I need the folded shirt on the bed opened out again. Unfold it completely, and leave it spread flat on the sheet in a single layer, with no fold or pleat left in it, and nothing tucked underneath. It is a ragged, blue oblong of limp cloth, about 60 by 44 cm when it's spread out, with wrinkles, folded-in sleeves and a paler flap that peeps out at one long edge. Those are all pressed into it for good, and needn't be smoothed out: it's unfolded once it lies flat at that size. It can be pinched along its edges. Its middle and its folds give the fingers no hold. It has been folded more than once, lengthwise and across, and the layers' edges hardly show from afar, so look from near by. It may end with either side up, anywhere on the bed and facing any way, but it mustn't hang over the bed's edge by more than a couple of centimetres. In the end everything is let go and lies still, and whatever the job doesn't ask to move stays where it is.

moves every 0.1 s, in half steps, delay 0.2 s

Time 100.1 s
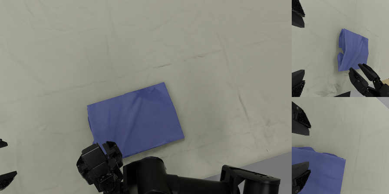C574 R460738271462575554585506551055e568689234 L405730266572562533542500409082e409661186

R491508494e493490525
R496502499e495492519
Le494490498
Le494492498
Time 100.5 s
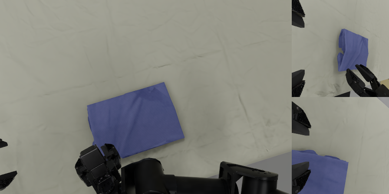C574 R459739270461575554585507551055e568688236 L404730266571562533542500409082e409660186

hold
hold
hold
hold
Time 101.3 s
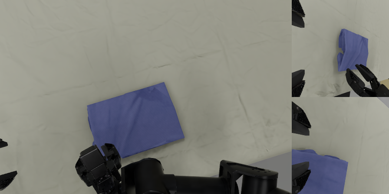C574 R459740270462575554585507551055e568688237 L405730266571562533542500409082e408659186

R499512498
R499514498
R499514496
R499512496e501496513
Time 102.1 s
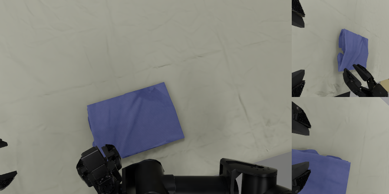C574 R459744270461575554585506552055e568687239 L404730266571562533542500409082e408659186

R501514496
R499516496
R499516496e499496510
R499514496500498500500e500494515
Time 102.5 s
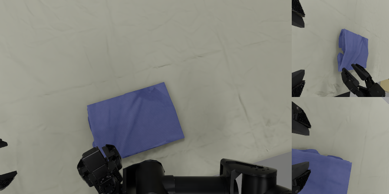C574 R459746270461575554585506552055e568687239 L404730266571562533542500409082e408659186

R499512502
R500512500
R500512500
R499512498
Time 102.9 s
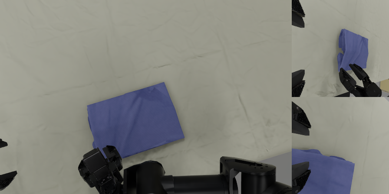C574 R459749269461575554585506553055e568687240 L404730266571562533542500409082e408659186

R499512498
R497512495
R499514498
R499514496e498496508
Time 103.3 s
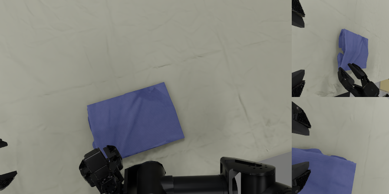C574 R459751270461575554585506552055e568687240 L404730266571562533542500409082e408659186

R499514496e497496510
R500512500
R498512499
R498512499
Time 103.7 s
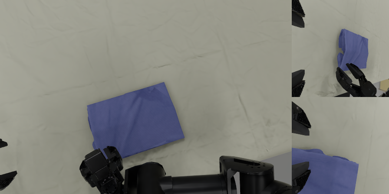C574 R459754269461575554585506552055e567686241 L404730266571562533542500409082e408659186

R499512498
R499514498
R497514495
R499514496
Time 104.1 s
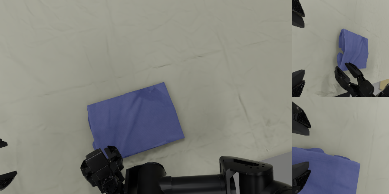C574 R459756270461575554585506553055e567687240 L404730266571562533542500409082e408659186

R499512496
R499514496
R499514498
R498512499
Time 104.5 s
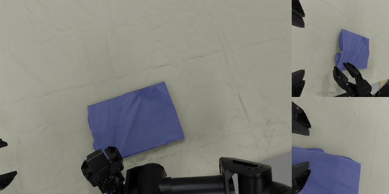C574 R459758269461575554585506552055e566686240 L404730266571562533542500409082e408659186

R498512499
R498514499
R500514500
R500500500500500500500
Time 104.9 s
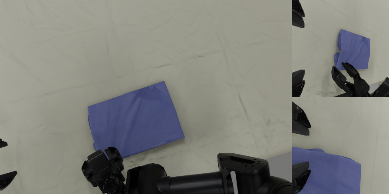C574 R459761269460575553585507553055e566685242 L404730266571562533542500409082e408659186

R500500500
hold
hold
hold
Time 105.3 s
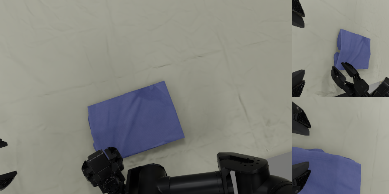C574 R459761269460574554585507553055e565685243 L404730266571562533542500409082e408659186

hold
R498498499500500500482
R497492497500500500482
R495492496500500500472
R495498496500500500480
R497504497500500500484
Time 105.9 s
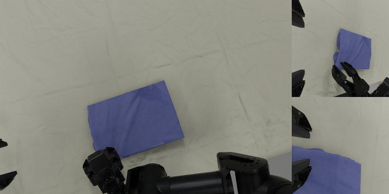C574 R459760269460574554585507553040e565685243 L404730266571562533542500409082e408659186

R497508497500500500491
R499508498500500500475
R501506496499500498478
R500506494499500498486
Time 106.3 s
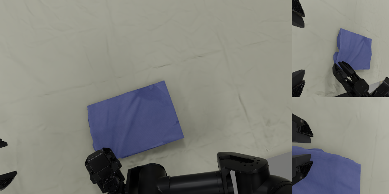C574 R458761270460574554584508553019e565685243 L404730266571562533542500409082e408659186

R498504493499500498490
R498504493500500500490
R498504493500500500490
R500504492
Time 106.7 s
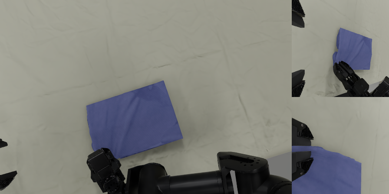C574 R459761270460574554585508553011e565685243 L404730266571562533542500409082e408659186

R500504494
R500504494
R500504494
R502482494
R501460496
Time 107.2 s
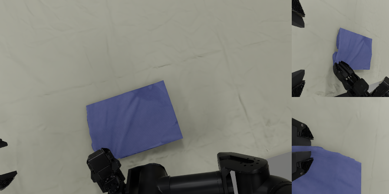C574 R459761270460574554585508553011e566685243 L404730266571562533542500409082e408659186

R503422503496502505490
R507392512495504509490
R514380518493508511490
R519380522493510511490
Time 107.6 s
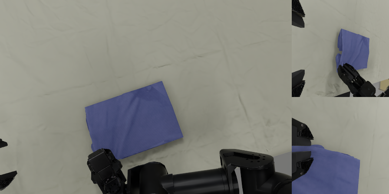C574 R461752269460576552585509552011e569685246 L404730266571562533542500409082e408659186

R530386527494512509490e533498509
R536388528492514506490e530500504
R544396529490516508490
R551398535492514508491
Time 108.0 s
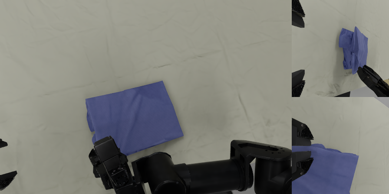C574 R468728272462578550589516543010e578683251 L404730266571562533542500409082e408659186

R560406537492510506491
R563406542494510507491
R569414544494508507491
R575418545499502504491
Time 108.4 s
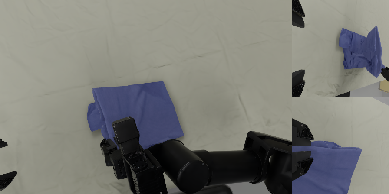C574 R479713277463581546591522535010e585680255 L404730266571562533542500409082e408659186

R567434537498500506491
R558444537500502506491
R556452532
R532468521e541458517
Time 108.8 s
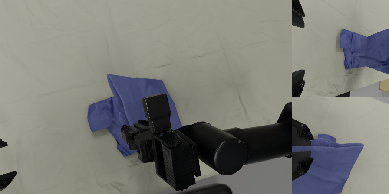C574 R495699284461582542591526532010e602666268 L404730266571562533542500409082e408659186

R534472522503500505491e548452515
R550472522
R561466533501502504491
R534474522
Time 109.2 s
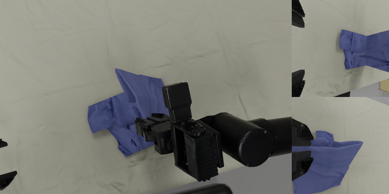C574 R502695287460581542590528533010e611659269 L404730266571562533542500409082e408659186

R539478523
R548480521501500504491e562448484
R552478529e565444481
R542482522503502503491
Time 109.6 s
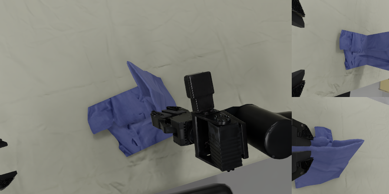C574 R513691292458581541590531532010e624651266 L404730266571562533542500409082e408659186

R520488512
R518490511501500502491
R520492510
R523492515
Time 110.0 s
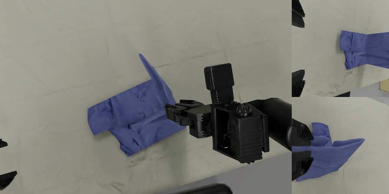C574 R519689294457580541589532532010e632644263 L404730266571562533542500409082e408659186

R516494509501500502491
R512494508
R512494508
R512494508
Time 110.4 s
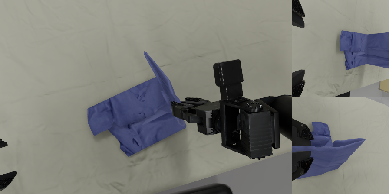C574 R523688296456580541589533532010e636640260 L404730266571562533542500409082e408659186

R512494509501502502491
R511494507
R505494505
R501494504
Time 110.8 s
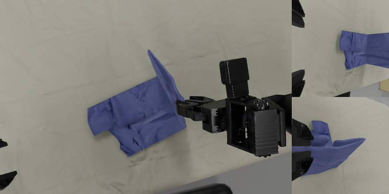C574 R526688297455580541589534531010e638638258 L404730266571562533543500409082e408659186

R499494504
R499494504
R499496504
R499496504
R499496502
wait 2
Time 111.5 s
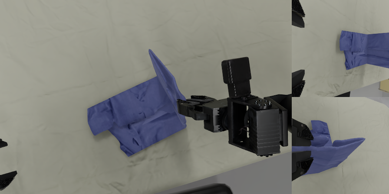C574 R526688297455579541589534531010e639638258 L404730266571562533543500409082e408659186

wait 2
R525498509499498502491
R549494518499498504491
R568498525497500510491
R570502523495498517491
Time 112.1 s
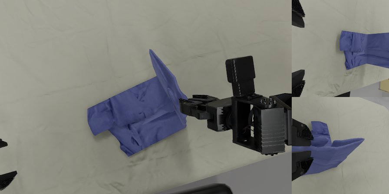C574 R529687298453579541588535532010e642634255 L404730266571562533543500409082e408659186

R572506524493500517491
R573510522492500514491
R573514520492500512491
R573520520493502511491
